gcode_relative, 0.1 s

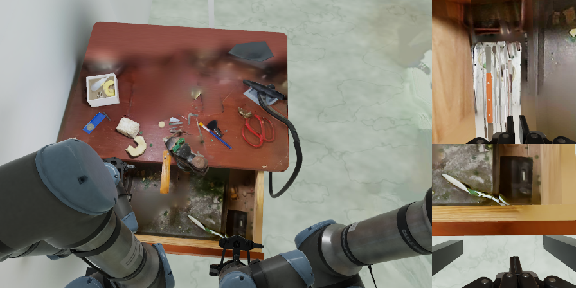R 95 -37 15, 18 0 -98, -5 -100 0, 0. L 294 365 -74, 1 22 -98, -4 -98 -22, 9. Camera 74 8 1012, 37 1 -93, 3 -100 0

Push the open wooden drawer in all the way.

T1 G91 G1 X0.0 Y0.0 Z0.0 A0.0 B0.0 C0.0 S0.0
T2 G91 G1 X-1.7 Y0.5 Z18.2 A-2.0 B0.1 C0.1 S49.3
